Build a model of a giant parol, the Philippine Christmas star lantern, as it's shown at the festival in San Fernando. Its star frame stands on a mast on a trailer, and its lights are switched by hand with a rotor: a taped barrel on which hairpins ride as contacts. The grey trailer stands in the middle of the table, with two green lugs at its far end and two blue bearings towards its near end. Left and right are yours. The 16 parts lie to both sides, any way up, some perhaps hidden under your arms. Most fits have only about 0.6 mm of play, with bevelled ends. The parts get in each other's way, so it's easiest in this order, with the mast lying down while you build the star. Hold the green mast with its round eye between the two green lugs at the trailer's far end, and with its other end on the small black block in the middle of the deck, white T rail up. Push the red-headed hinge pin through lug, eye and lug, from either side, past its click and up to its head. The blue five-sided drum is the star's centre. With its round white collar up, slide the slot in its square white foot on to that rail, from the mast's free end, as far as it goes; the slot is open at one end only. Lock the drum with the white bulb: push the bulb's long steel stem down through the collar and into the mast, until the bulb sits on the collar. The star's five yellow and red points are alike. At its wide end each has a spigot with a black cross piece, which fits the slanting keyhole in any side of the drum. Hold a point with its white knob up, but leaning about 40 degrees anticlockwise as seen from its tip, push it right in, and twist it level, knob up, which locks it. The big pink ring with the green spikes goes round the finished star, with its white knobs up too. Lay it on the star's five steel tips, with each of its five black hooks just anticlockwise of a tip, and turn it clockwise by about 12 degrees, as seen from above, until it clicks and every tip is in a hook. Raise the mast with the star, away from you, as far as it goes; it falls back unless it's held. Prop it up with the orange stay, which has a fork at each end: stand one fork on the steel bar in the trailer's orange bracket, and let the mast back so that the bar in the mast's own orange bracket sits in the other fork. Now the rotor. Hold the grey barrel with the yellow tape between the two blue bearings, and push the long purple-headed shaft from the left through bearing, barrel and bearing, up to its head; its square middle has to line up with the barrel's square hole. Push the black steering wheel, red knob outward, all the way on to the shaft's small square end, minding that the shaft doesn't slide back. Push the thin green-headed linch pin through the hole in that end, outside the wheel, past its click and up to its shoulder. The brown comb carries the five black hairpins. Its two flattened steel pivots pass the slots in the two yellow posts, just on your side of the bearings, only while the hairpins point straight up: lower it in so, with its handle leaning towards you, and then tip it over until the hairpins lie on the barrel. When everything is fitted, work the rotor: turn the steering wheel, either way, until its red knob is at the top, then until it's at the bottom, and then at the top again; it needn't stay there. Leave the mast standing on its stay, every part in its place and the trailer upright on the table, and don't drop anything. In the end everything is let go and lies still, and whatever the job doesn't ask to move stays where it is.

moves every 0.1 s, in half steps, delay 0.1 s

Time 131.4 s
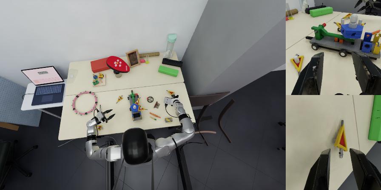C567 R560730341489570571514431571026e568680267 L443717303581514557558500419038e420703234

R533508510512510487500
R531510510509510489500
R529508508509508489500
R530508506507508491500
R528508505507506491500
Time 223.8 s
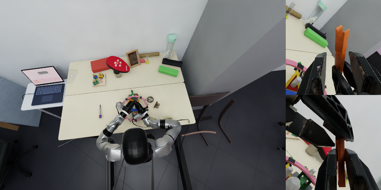C567 R485698318442473577567431527011e554700276 L484696320557496582555427459030e429712249

L502494502
L502494500502500500470
L502496500502500500470
L502496500502500500484
L500498500500500500489
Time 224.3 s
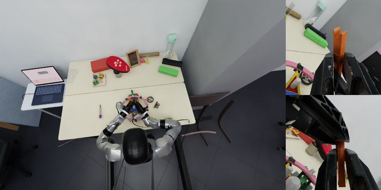C567 R485698318441473577567431527011e554700276 L484695320557496582555428458012e429711250

L500500500500500500489
L500500500500500500489
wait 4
R498500500500498500520
R498500498498498500520
R500500500498500500515
hold
hold
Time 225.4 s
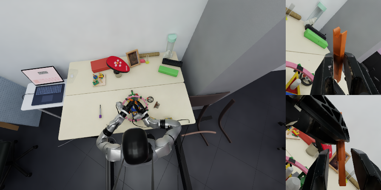C567 R485698318441473576567431527030e554700276 L484695320557496582555428458012e429711250

hold
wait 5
R510504487 L482482500508498503490
R521510474 L464466501515496506490
R537508462505498493500 L443466491525496513490
R544502457508494485500 L434478480528498520490
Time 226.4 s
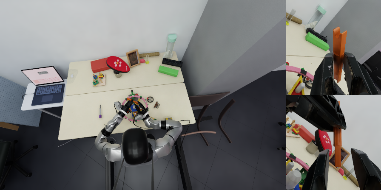C567 R488699315442475577566430527030e557697273 L479692320556492583559434454012e426708247

R545496463515492476500 L431502469527502528490
R542496469518488470500 L436514466527506530490
R525500481513490479500 L457510476520504521490e487488456
R518510482513490477500 L454516480518506520490
R520520482515490474500 L446526477519508527490
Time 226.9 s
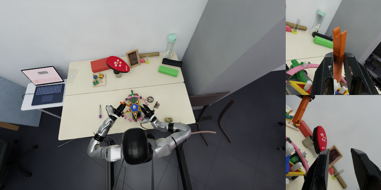C567 R497698311434477572552417521030e566689268 L468695314560491579567451444012e420703236

R522520489513494475500 L452528484511506524490
R520526488509492473500 L451524486513508524490
R520534486510492467500 L446530481515512526490
R519530490507494473500 L451530486511508522490
R518534488508494471500 L449530488511510524490
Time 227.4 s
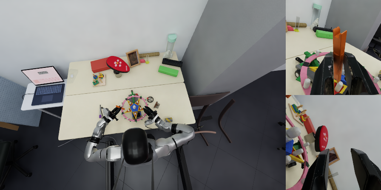C567 R501702308426484565532406514030e569683264 L457703309569497572568470433012e418700231

R522540489506494465500 L443536485513514526490
R519536490506496470500 L449532488509508521490
R520542488504496470500 L447534487509510523490
R524550487503496464500 L443538485509514525490
R521542491502498470500 L451534490507510521490
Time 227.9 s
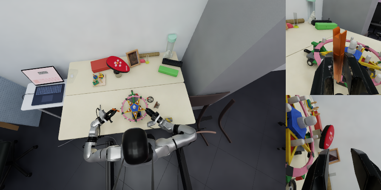C567 R504707306421496561513401510030e570680262 L449709306576503565564485425012e418699231

R521550491500498470500 L451536488505510523490
R522556489500498470500 L453536486505512523490
R522556489500498468500 L451536488505510523490
R517552494499498474500 L469524492502506512490
R513550496499498478500 L483512494
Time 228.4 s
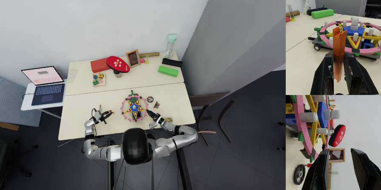C567 R507716304420511559492401508030e571679261 L440716303581513557558498419012e418700235

R508548497496500481500 L492502497
R509540495496500483500 L494500499
R508534497498500486500 L494500499
R508532497498500488500 L494500501
R507530495497500490500
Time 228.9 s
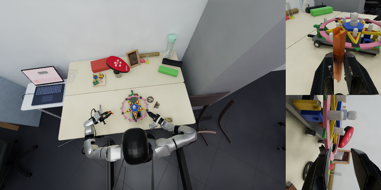C567 R508723304420520557481402507030e570681262 L438717303581514557557499418012e419700236

R507530495497500490500
R507530495497500490500
R508524497497500492500
R509518495497500494500
R509514495
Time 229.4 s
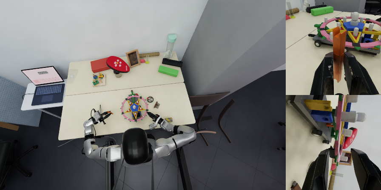C567 R508726304421523557477403507030e570683262 L438718303581515557558499418012e419700236

R507512495
R506512497
R506512497
R506510497
R504506499
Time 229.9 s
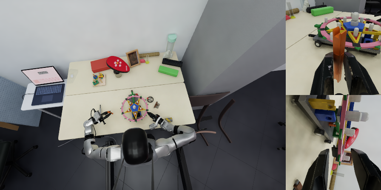C567 R508727304421524557476403508030e570683262 L438718303581514557558499418012e419700236

hold
hold
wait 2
R485506510
R469510520
R469504524
